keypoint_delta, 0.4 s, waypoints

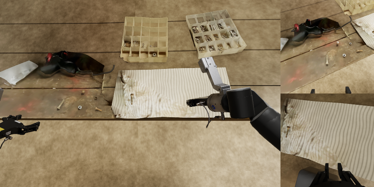R 181 747 347, -28 87 40, 95 20 23, 20. L -411 714 262, 24 78 57, 92 0 -39, 70. Camera 858, -2 89 46, 100 2 0

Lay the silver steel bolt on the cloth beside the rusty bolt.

R500500500504501501496499499 L553570641460548401462548405
